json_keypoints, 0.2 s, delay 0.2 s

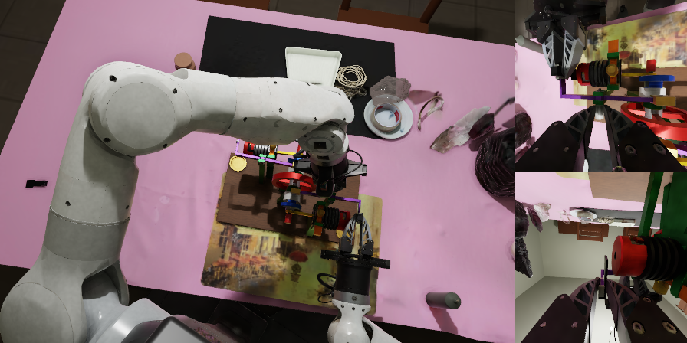R 399 -117 190, 93 37 7, -37 93 -7, 11. L 435 -31 192, -6 -29 -96, -36 90 -25, 12. Camera 152 -5 960, 28 17 -95, 53 -85 0
{"right": {"points": [288.5, -161.9, 182.1, 405.1, -131.2, 191.1, 393.8, -102.9, 189.0]}, "left": {"points": [442.1, 3.9, 307.0, 429.7, -16.5, 188.3, 441.2, -45.4, 196.4]}}

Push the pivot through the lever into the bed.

{"right": {"points": [288.4, -162.0, 181.9, 407.8, -138.3, 191.3, 391.0, -96.0, 188.1]}, "left": {"points": [441.1, 3.6, 305.7, 426.0, -10.1, 185.1, 442.8, -52.5, 197.1]}}
